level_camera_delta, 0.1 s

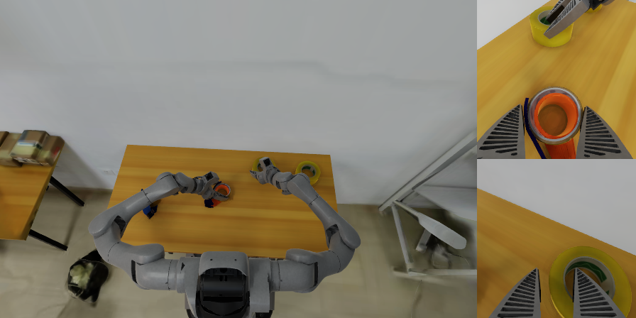R 111 1314 726, -32 74 59, 88 0 48, 55. L -75 1319 607, 50 82 28, 49 0 -87, 97. Camera 1378, 1 86 52, 100 -1 0

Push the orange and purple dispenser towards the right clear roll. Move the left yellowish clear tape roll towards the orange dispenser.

R500508501500500500501 L500500500500500500473
